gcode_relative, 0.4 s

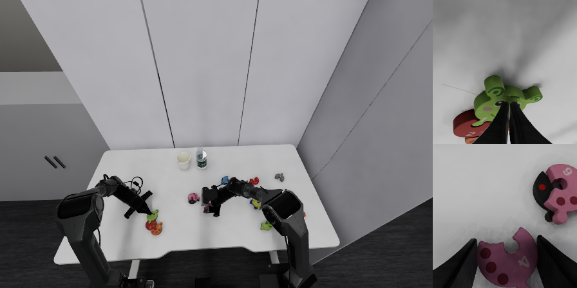R 317 4 35, 1 60 -80, 100 3 3, 49. L 303 270 27, -19 -51 -84, 67 -69 27, 0. Camera -81 -15 880, 69 -4 -72, -5 -100 1

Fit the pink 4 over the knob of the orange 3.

T1 G91 G1 X0.1 Y-0.3 Z0.0 A0.0 B0.0 C0.0 S38.2
T2 G91 G1 X0.2 Y0.1 Z0.2
